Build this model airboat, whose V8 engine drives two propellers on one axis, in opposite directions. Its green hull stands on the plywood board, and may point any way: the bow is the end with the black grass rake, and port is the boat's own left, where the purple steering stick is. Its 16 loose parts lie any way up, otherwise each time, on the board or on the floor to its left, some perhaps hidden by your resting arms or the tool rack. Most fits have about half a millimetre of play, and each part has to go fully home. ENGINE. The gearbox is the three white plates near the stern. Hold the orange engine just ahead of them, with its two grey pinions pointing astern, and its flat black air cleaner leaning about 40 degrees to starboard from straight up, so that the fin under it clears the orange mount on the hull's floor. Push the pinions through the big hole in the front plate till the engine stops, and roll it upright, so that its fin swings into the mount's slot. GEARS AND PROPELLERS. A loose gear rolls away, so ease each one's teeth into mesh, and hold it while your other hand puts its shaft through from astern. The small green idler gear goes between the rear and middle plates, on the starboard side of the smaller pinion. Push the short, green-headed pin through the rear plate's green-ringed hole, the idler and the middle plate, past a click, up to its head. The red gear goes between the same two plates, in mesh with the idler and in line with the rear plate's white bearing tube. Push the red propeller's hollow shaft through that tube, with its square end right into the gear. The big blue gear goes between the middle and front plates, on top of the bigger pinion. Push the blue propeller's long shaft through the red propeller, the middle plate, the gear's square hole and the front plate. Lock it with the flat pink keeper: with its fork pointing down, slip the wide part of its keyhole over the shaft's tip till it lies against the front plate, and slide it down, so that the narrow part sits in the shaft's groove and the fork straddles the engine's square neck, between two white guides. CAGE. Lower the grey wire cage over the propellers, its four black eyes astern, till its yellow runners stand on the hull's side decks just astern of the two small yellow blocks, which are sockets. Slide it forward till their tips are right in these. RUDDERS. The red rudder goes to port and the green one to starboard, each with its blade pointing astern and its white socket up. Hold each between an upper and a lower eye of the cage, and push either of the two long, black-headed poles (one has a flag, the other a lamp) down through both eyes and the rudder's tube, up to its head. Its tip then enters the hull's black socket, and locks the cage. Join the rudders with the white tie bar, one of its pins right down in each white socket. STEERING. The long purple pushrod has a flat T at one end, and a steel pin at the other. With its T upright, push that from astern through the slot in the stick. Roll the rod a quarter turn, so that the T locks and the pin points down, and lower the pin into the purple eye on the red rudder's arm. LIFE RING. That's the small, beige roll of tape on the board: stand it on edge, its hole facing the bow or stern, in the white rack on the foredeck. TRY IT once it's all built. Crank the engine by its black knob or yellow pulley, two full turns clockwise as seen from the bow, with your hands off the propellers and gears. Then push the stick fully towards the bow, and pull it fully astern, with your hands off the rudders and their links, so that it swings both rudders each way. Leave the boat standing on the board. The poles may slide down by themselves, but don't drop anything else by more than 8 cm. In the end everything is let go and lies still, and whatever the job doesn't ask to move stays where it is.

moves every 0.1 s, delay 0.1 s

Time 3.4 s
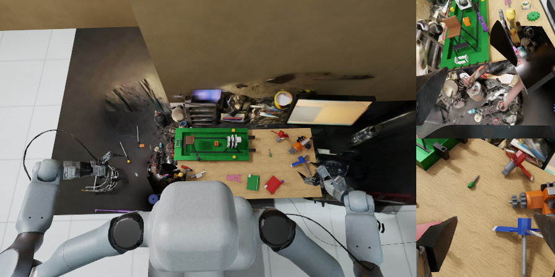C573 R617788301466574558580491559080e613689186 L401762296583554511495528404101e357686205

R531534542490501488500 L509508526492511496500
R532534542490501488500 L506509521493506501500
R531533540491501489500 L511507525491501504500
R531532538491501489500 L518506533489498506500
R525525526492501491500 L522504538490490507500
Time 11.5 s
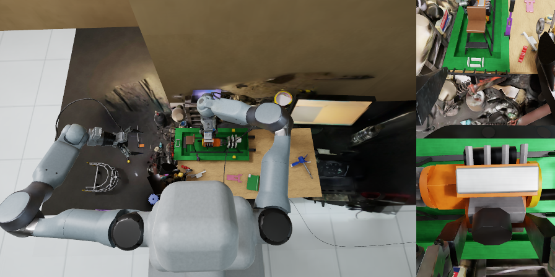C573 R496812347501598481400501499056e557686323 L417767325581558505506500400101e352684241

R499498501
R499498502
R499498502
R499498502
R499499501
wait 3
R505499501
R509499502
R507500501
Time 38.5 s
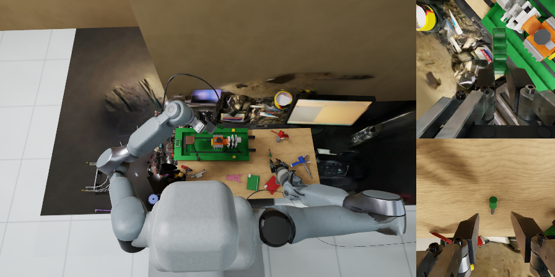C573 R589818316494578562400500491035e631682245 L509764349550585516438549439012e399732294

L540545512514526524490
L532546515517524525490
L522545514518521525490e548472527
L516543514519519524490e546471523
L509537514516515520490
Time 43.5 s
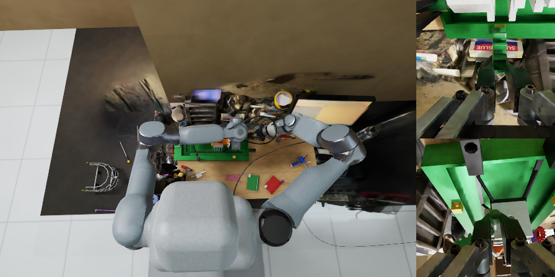C573 R547807347431573499498496400010e607678297 L531799358508592539400508503012e437714316

R503501502
R502501501
R502500501
R502500501
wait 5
L499499500499501499490
L498498500
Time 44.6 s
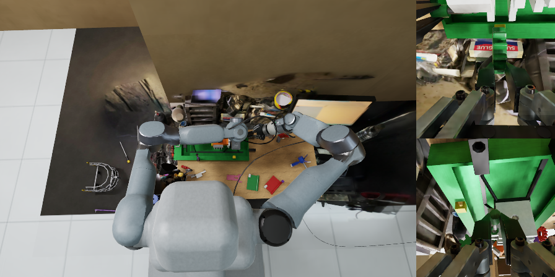C573 R547808348431573499498496400010e608679297 L531799358509592539400508504012e437714316

L498498501
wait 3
L501501498
L501501497
L500501498
hold
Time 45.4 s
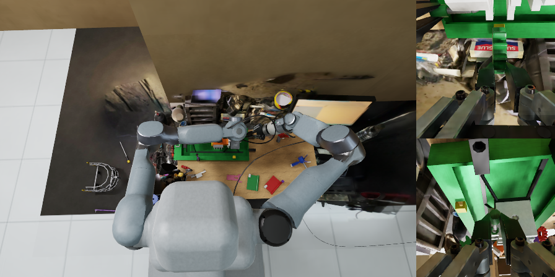C573 R547807348431573499498496400010e608679297 L531798358509592539400508504012e436714316

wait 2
L500503497
L500505495
L500504495
L500504496500501499490
L499505496
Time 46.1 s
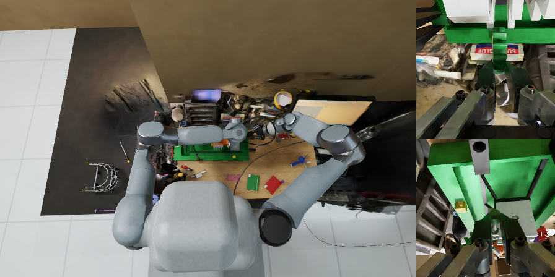C573 R547807348431573499498496400010e608679297 L531799357510592538400509504012e436715316

L499505496e500495502
L501504495e502495502
L501504495
L501503496
L501504495
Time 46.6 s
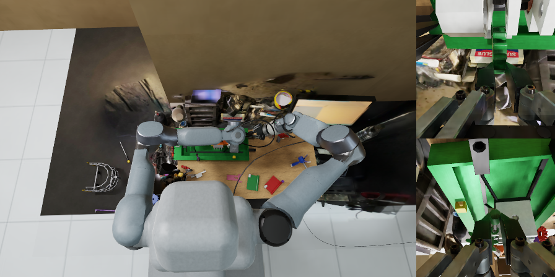C573 R547807348431573499498496400010e608679297 L530801355510592539401509504012e435714316

L501505493
L501505493
L500500500500500500490
hold
hold
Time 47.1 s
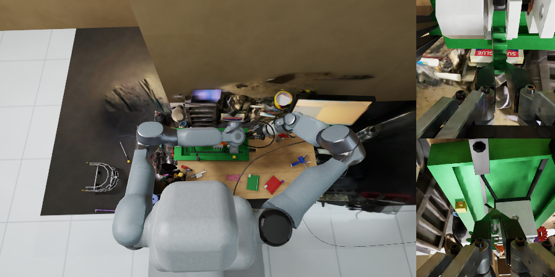C573 R547807348431573499498496400010e608679297 L530801355510591540401510504012e435714316

hold
L501502498501501500490
L502503496
L502504494
L502506492
L502506490
L501507488
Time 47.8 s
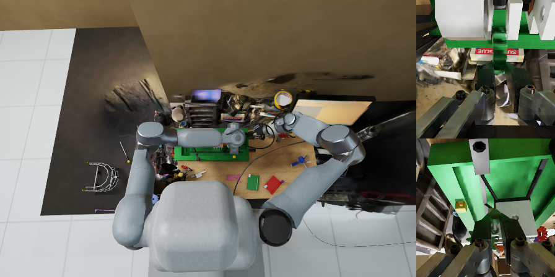C573 R547807348431573499498496400010e608679297 L530802355510590542401510504012e435715316

L501508487
L500500500500500500490
hold
hold
hold
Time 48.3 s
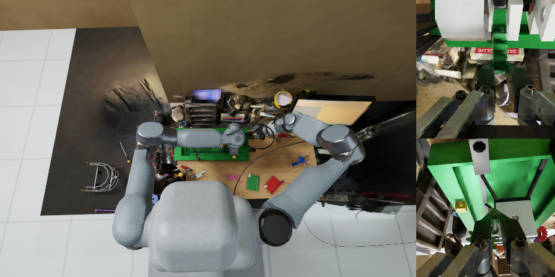C573 R547807348431573499498496400010e608679297 L530802355511590542401510504012e435715316

hold
L501500500502499503490
L501499502503498505490
L501499502502499503490
L501499502
L500499502
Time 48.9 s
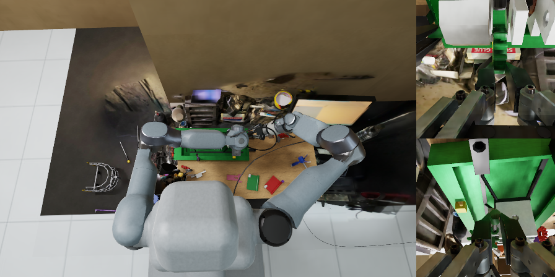C573 R547807348431573499498496400010e608679297 L530802355506589544400505503012e439714316

L500498502
L500498503
L501498503
L500499502
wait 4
L501501498
L501503496
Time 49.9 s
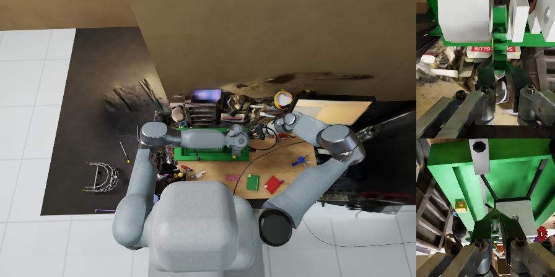C573 R547807348431573499498496400010e608679297 L530802355506589545400505503012e439714316

L501504493
L501505491
L501505491
L501504491
L501503492
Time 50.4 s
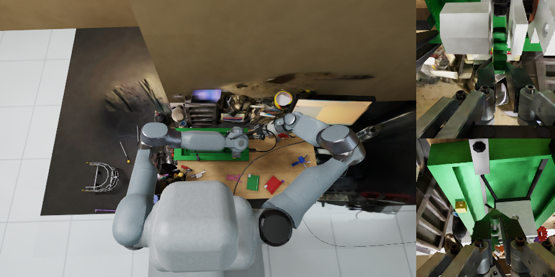C573 R547807348431573499498496400010e608679297 L530803353506589545400506502012e439715316

L501503494
L501503496
L501502496e502497501
L501502495e502497501
L501502496
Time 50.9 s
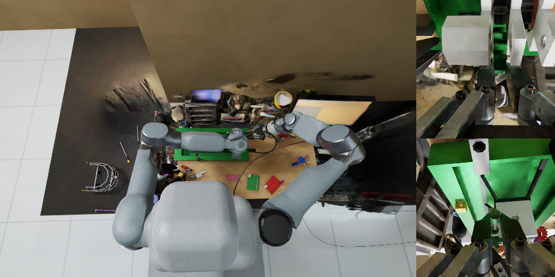C573 R547807348431573499498496400010e608679297 L530803352506589545400506502012e439715315

L501502496
L501501497
L501501497
L501501497
L501501497
L501501497
L501501498
L501501498
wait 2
R499500500 L500501499
R499500501501500499490 L500501498
R498501500 L500501498
R496500498500500498490e505502495 L500501498
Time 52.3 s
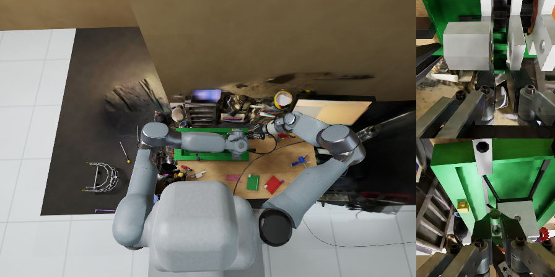C573 R547807349432573500497497400010e608678296 L530804351506589545400505503012e439715316

R498501498e505502495 L500501498
R495499500
R497501499
R498501499
hold
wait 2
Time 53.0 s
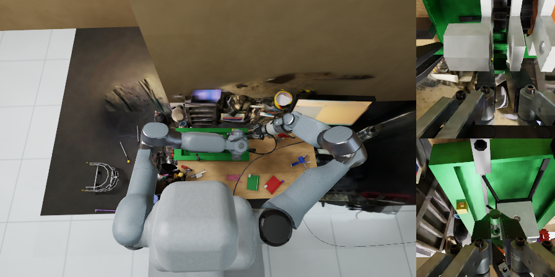C573 R547808348433574500497497400010e609679295 L530804351506589545400505503012e439715316

hold
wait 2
R500499500 L500501500500501500508
R499499500
hold
hold
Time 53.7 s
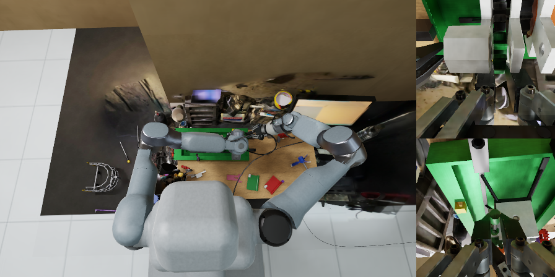C573 R546808348433574500497497400010e609679295 L530804351506589545400505503012e439715316

hold
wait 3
R497500500
R494500500
R495500500
R495500500
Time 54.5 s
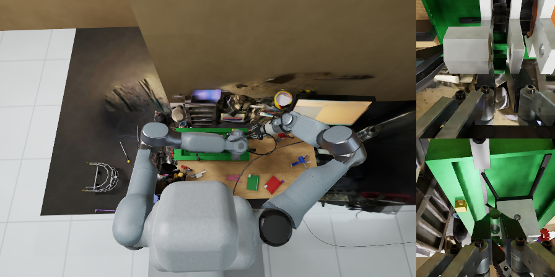C573 R545808348433574500497497400010e609679296 L530804351506589545400505503012e439715316

R494500500e503504497
R493500500e503505497
R491500500
R493500500
R494500500
